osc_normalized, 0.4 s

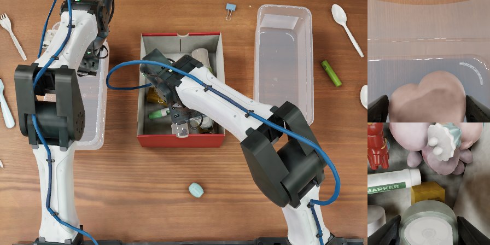R 330 -31 56, 15 -24 -96, 19 -95 27, 47. L 481 274 21, 4 42 -90, 100 -4 3, 67. Camera 26 10 906, 31 0 -95, -1 -100 0

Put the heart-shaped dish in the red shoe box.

[-0.003, 0.004, 0.002, 0.003, 0.001, 0.000, -0.24, -0.003, -0.001, 0.000, 0.010, -0.001, -0.002, 0.44]
